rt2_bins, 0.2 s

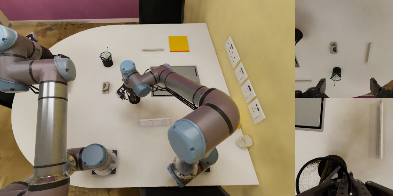R 365 98 148, -1 -1 -100, -100 -5 1, 6. L 380 429 476, 49 -1 -87, 3 100 0, 87. Camera -160 11 1043, 51 0 -86, -2 -100 -1

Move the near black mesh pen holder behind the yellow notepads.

0 137 87 128 128 129 98 255 128 128 128 128 128 128 1
